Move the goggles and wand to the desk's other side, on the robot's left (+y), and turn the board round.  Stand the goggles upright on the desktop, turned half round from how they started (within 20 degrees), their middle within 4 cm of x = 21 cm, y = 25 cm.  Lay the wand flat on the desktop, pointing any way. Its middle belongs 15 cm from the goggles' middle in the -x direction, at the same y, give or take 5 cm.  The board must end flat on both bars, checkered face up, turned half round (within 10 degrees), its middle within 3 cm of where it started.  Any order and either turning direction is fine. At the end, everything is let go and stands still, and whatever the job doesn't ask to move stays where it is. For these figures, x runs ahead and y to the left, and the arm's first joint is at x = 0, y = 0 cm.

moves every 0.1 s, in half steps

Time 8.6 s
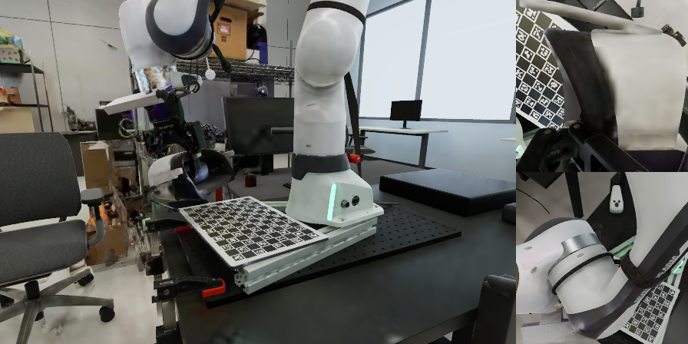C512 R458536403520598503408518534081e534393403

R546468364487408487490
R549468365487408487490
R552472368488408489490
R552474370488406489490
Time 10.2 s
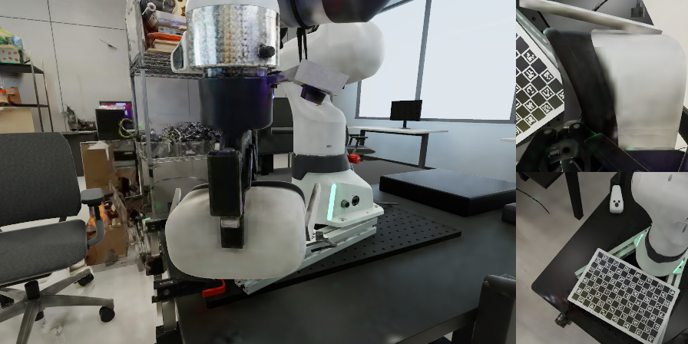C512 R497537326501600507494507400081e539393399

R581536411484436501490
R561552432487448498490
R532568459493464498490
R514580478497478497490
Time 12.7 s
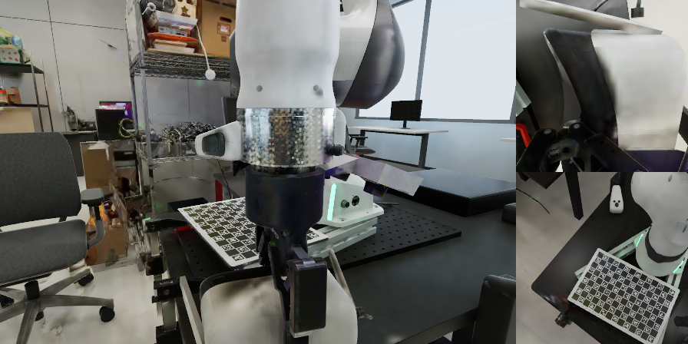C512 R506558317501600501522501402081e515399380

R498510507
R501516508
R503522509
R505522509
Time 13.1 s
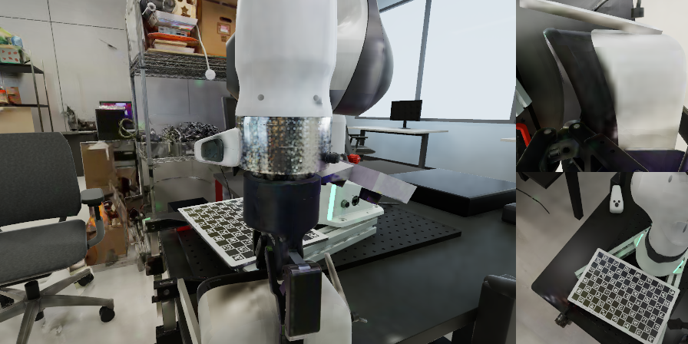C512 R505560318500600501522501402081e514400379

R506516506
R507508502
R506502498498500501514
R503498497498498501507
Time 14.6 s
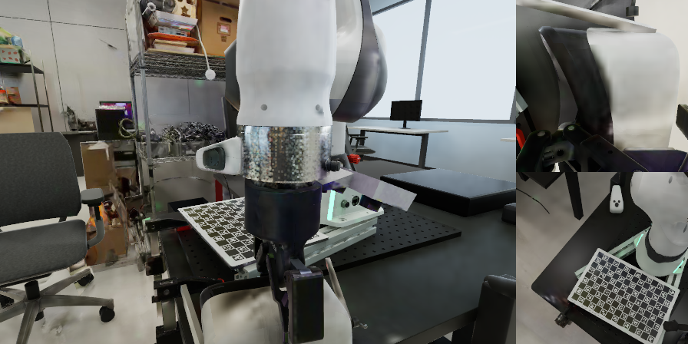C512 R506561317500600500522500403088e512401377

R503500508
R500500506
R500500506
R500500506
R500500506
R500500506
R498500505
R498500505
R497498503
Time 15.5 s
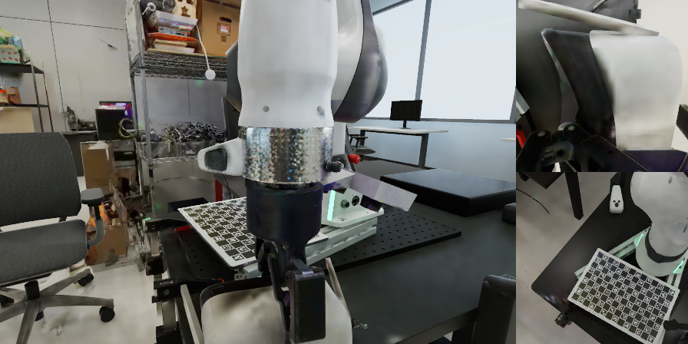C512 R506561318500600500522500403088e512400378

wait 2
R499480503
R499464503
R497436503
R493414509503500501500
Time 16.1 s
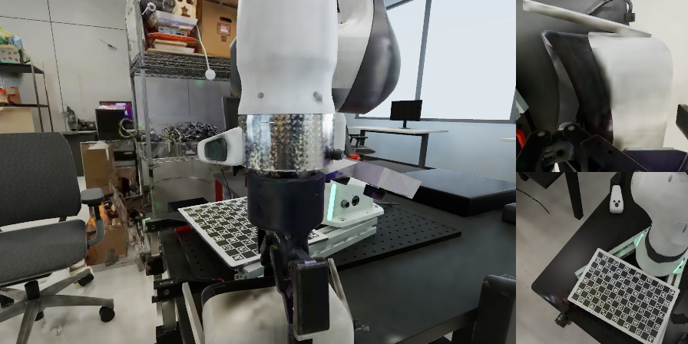C512 R507557317502600499521499402088e516399381

R475398519507508502500
R461390528511516502500
R432398553517534500500
R412408570518548498500
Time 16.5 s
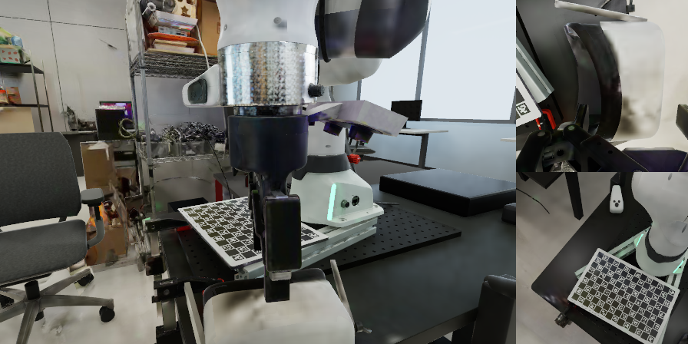C512 R501544321502600504510504401088e532394391

R391430595520566495500
R377448610518580492500
R377464621515592488500
R379472622513596487500
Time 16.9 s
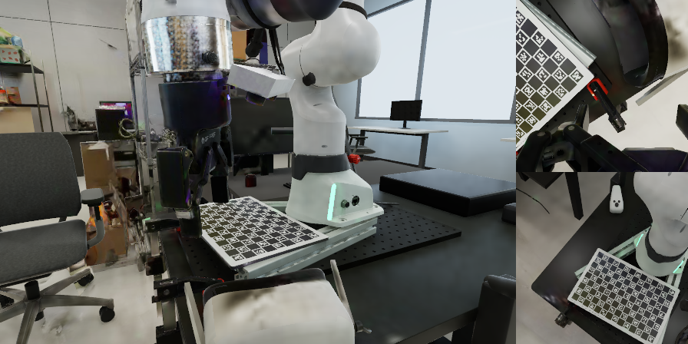C512 R482536338506599511472512405088e538393398

R391482624508598480489
R399488626502598476489
R412496630493598468478
R420504631488600464486
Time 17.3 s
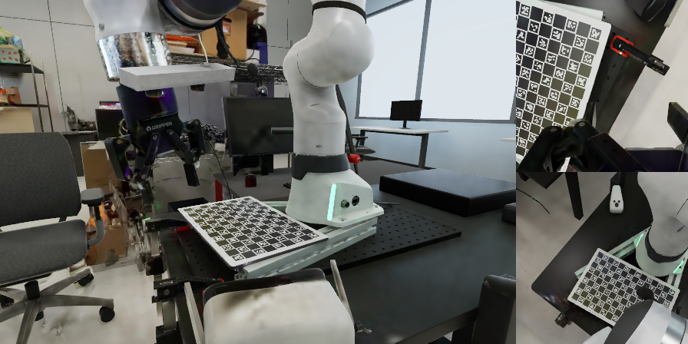C512 R466534359519598505431517429069e533393400

R424510630482600460474
R424516630477598459484
R428520622478594455470
R431524619481590451478
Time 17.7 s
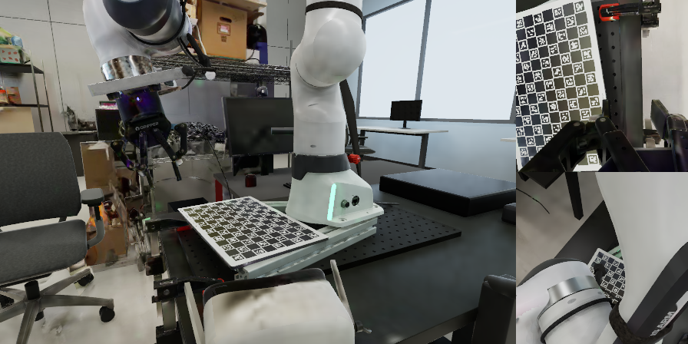C512 R456535382533593482409526468039e523394404

R444532608486580441488
R455538598494574432500
R471548586498562420500
R481556579502554413500
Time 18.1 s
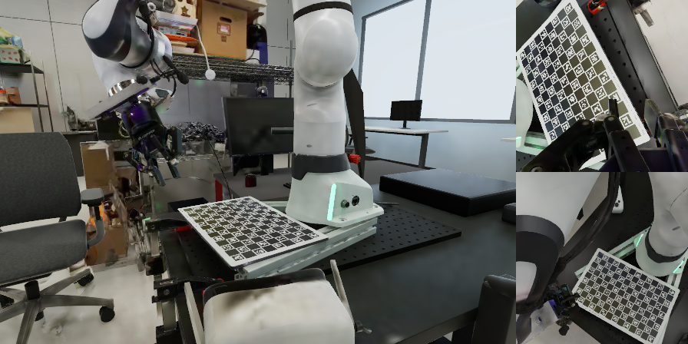C512 R453538398549580465415552500032e503399410

R487562579504548408500
R491566584507544404500
R491564585505542405500
R492562587506540407500
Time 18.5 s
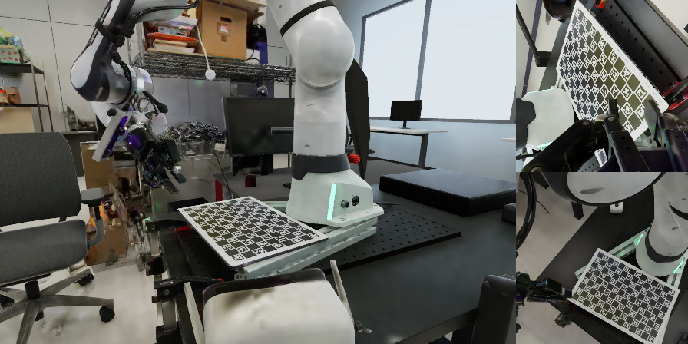C512 R454544410569555453448583520032e480414418

R489556578504534418500
R487548566503530429500
R484534539500520451500
R481520517497512472500
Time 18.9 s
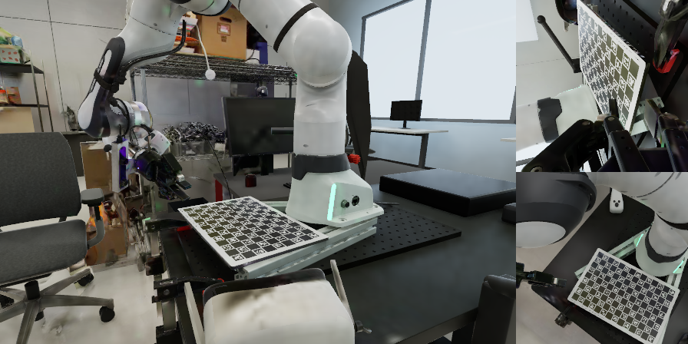C512 R455551421576534444479594528032e466432425

R479508501495506485500
R480498492495504491500
R484494491496504495500
R488496489496504495500
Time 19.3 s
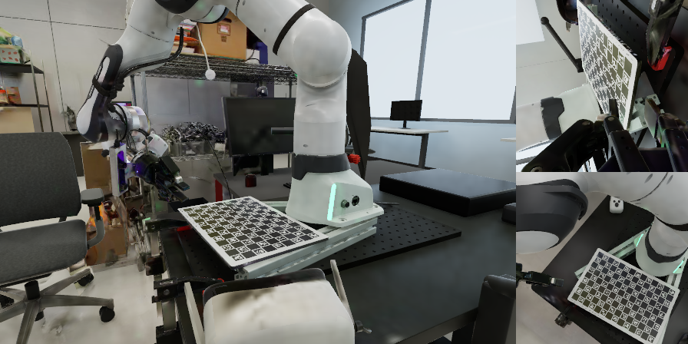C512 R454552422577532444482594528032e464436426

R492498488494504496500
R492498488494504496500
R492498488494504496500
R492498488494504496500
R492498488494504496500
R494498487494504496500
R492502488494504496500
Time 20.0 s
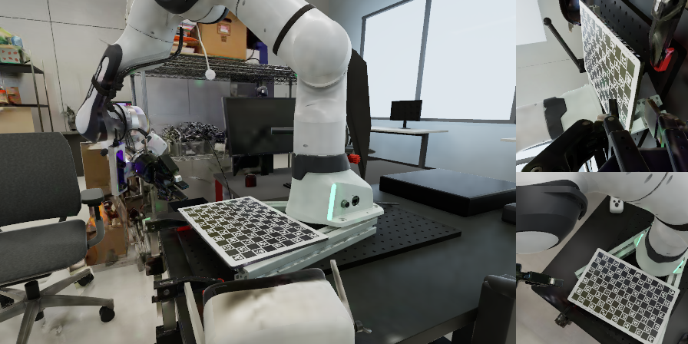C512 R454551421577530444483595528032e464436426

R493504492497504497500
R496504493
R496504493
R496502493
R496502493
R496502493
R496502493
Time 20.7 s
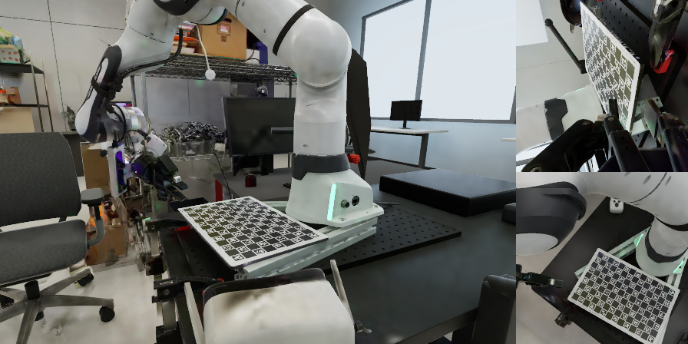C512 R454551421577530443484595527032e463437427

R496502495
R497502497
hold
hold
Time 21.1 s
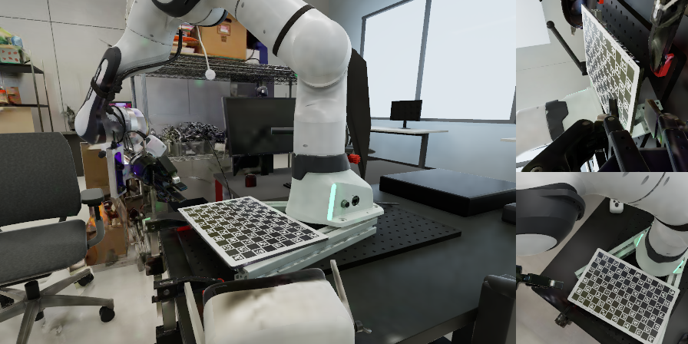C512 R453551420576529442484595527032e463437427

hold
hold
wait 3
R510510492
R519520487
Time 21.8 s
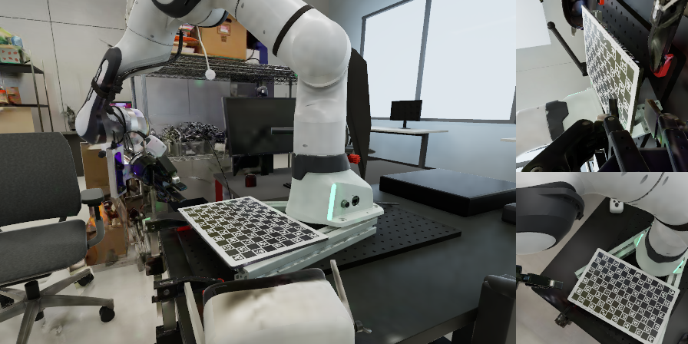C512 R453552420576528442485595526032e463438427

R531532479
R541540471
R536536477
R536530477
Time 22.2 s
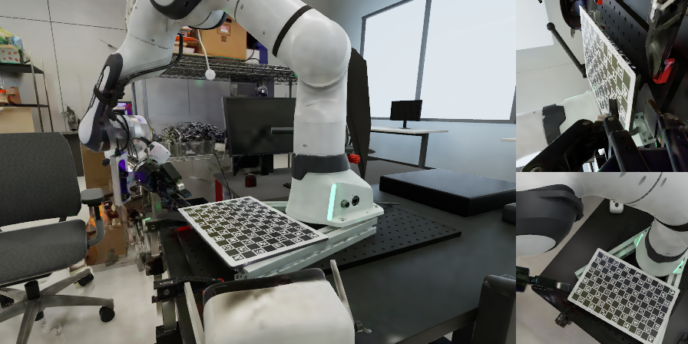C512 R457555417576527441487596526032e463439427

R533524478
R531522479502498506500
R526518483502498506500
R526514485502498506500
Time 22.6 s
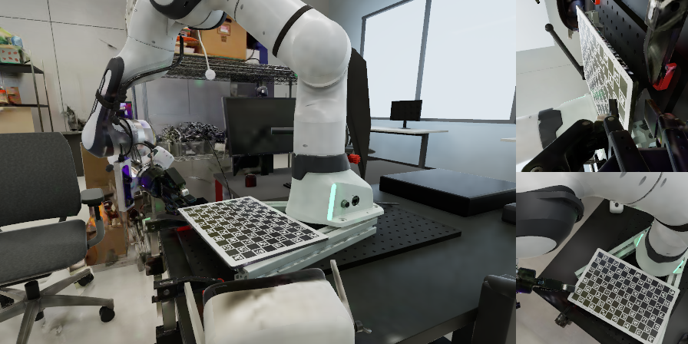C512 R460558414576526441487596526032e462439427

R525512487502498506500
R525510487503498508500
R525510487503498508500
R525508485503496508500
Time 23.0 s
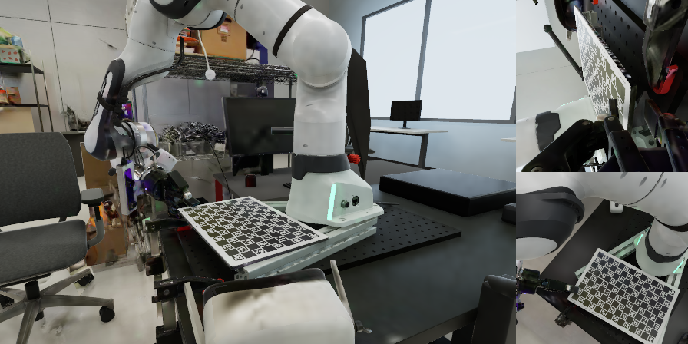C512 R462560413576526441488596526032e462439426

R523504488503496508500
R518502490501496508500
R514498493501498508500
R511498496501498508500
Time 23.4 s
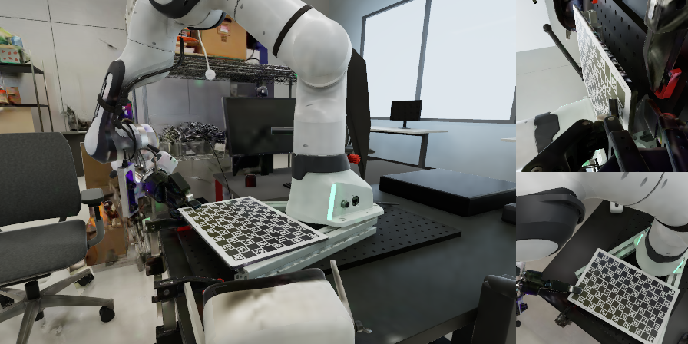C512 R464560411577525441488596526032e462439426

R510498499501498508500
R510498499501498510500
R510498499501498510500
R511498501501496508500
R511496501501496508500
R511496501501496508500
R511496501501496508500
R511496501501496508500
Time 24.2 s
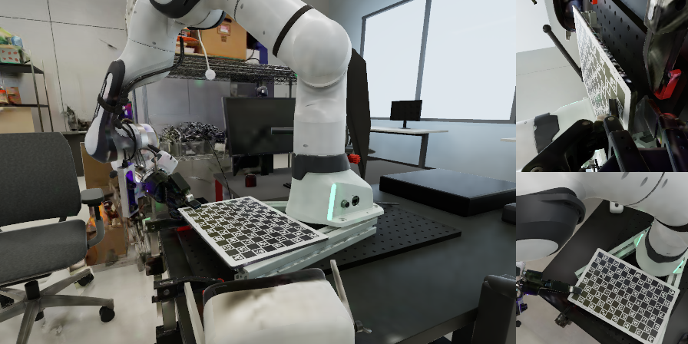C512 R463560411576526441488596526032e462438426

R511496501501496508500
R511496501501496508500
R509496501502498506500
R508498504
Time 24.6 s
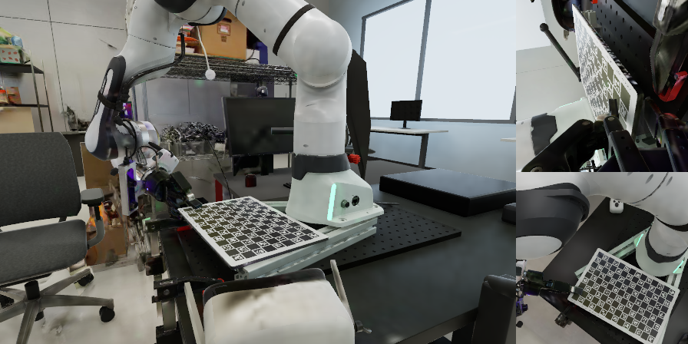C512 R464560411576528441485595526032e463436425

R506500506
R504502507
R504504507
R504504505
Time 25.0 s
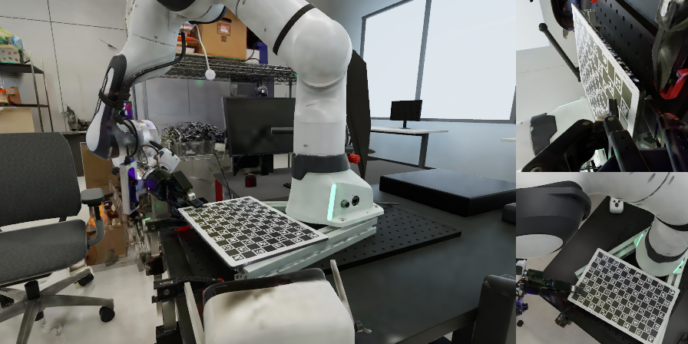C512 R465560411576529441485595527032e463436425

R501502504
hold
hold
R498502501500498500468
R497502497500498500468
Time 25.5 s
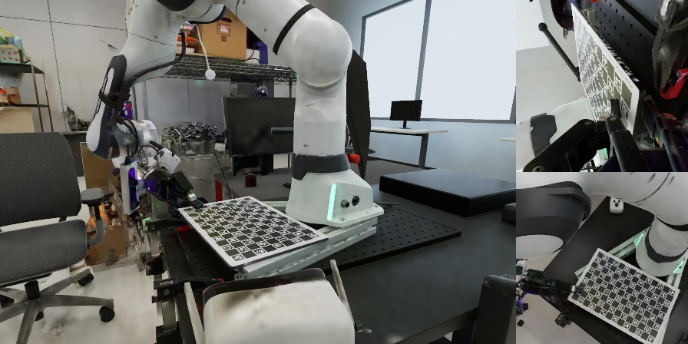C512 R465560411576529442485595527023e463435425

R497502497500498500472
R495504498500500500482
R496506499501500502484
R496506501500500500484
R496506501500500500484
R496506501
R496506501
R496506501
R490494495
R484480491497500499490
R482452485495500498490
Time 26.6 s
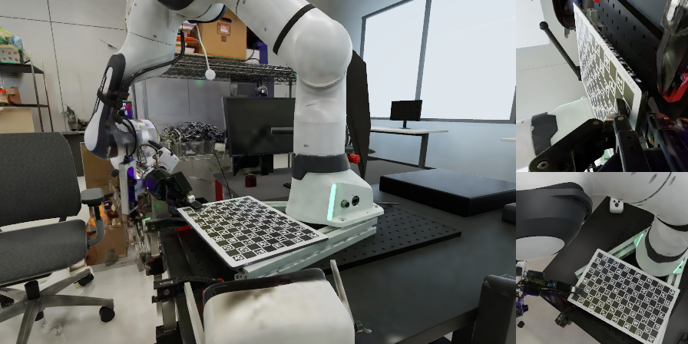C512 R464559410577528442484595526016e464435424

R480426479492500494490
R477392476491500493490
R474372475489500493486
R458362476491494493488
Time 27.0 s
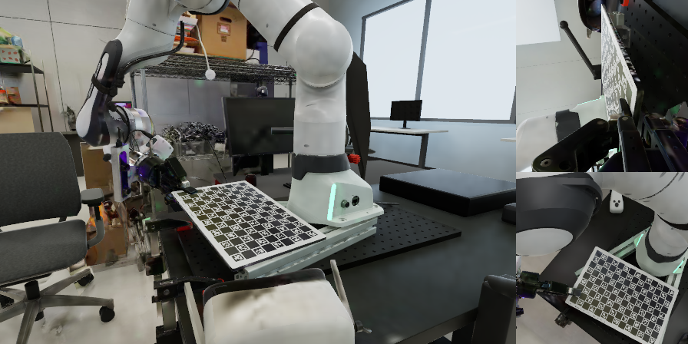C512 R462546407578523442486597520009e466431422

R441358476493488492490
R420374464495472491492
R410386448496460489492
R411412425500440487492
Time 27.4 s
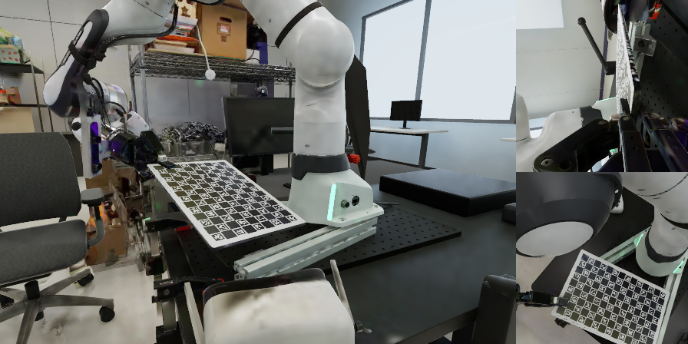C512 R450530401584523450482597514008e467427417

R415436413504428486492
R419458405506418485492
R421472405507416485492
R436480412507418485492
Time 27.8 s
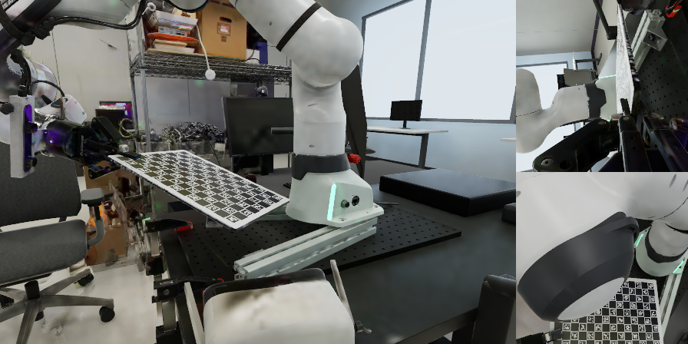C512 R440524384596524487477597507008e462435403

R451482420508420487492
R480484429509422489492
R501480434507422489492
R518476437505420490492
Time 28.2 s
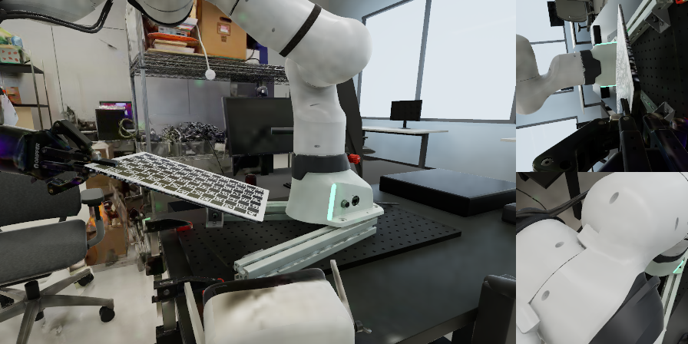C512 R438525370593523528476597500008e460444386

R529470437506420492492
R535468437507420491492
R540466439508422493492
R551464453508422493492
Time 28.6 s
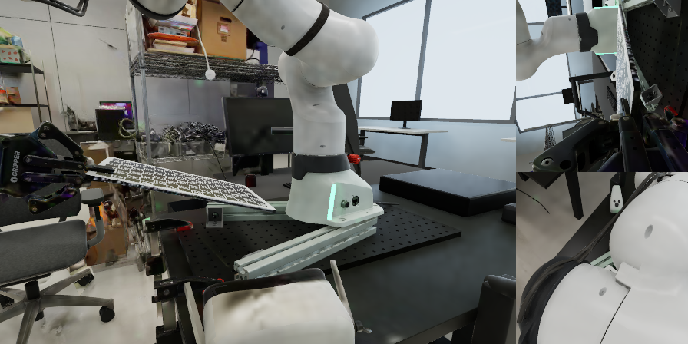C512 R444524357573523564478597490008e466444370

R560462465509422495492
R570460482508420497492
R578458494506420498492
R584456505504418501492
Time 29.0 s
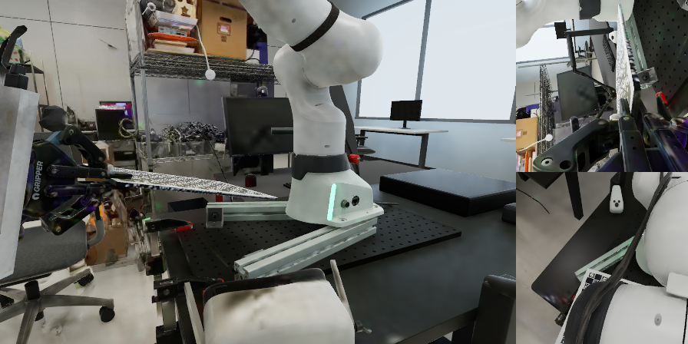C512 R455524348543522587484597483008e476438360

R586452510504418501492
R589452518505416502492
R589452524503416503492
R597454541504414505492
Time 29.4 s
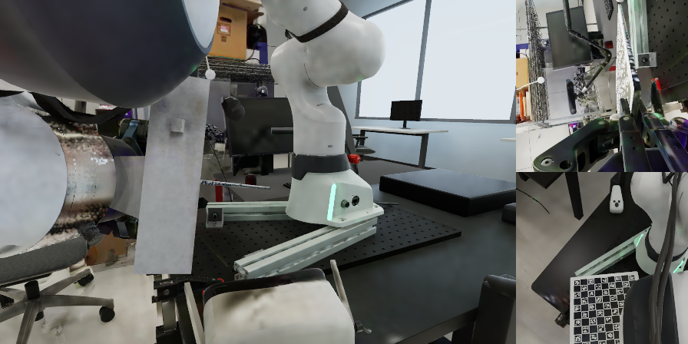C512 R471523345505523597493597477008e489426357

R601454554502414506492
R608452575500414506492
R610452587499416509492
R604456593495420510492
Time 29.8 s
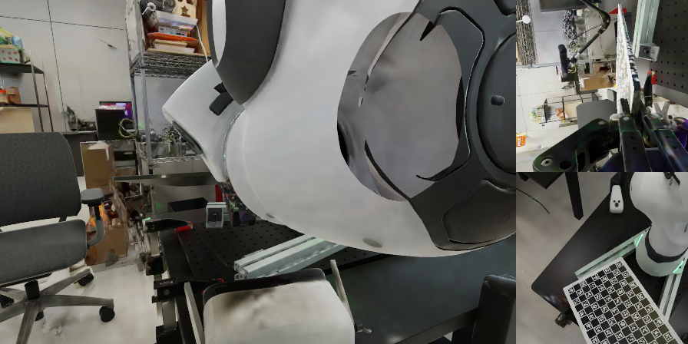C512 R492522352467525591506597475008e505413361

R594462595492422513492
R579472593489430512492
R567480591489436512492
R553492581487450511492
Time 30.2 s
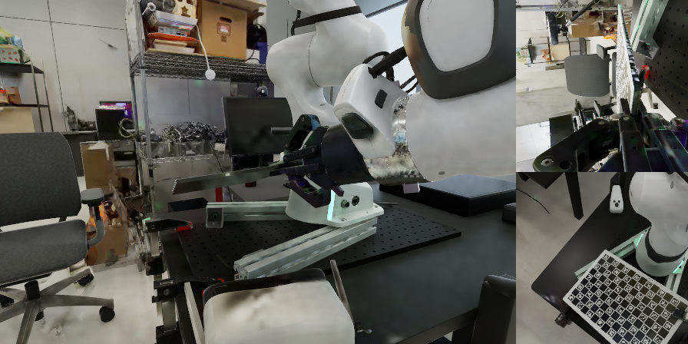C512 R508524364437529572515596475008e522402369

R543502570487460511492
R527516548486474509492
R517528532487484506492
R512542515487494505492
